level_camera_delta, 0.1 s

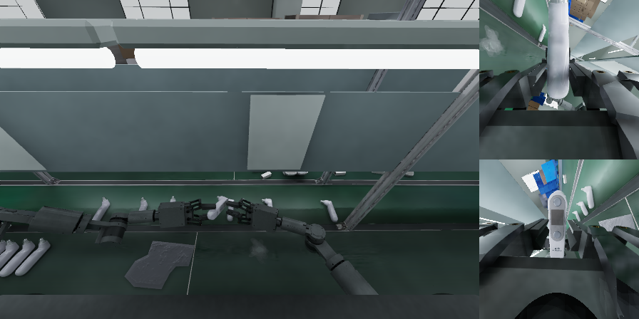R -40 624 399, -92 13 37, -3 92 -40, 29. L -110 608 372, 98 11 15, 4 -92 40, 33. Base. Camera 936, 0 65 76, 100 0 0

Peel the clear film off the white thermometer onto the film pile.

R495499500500500500501 L500500500500500500467 B500500500
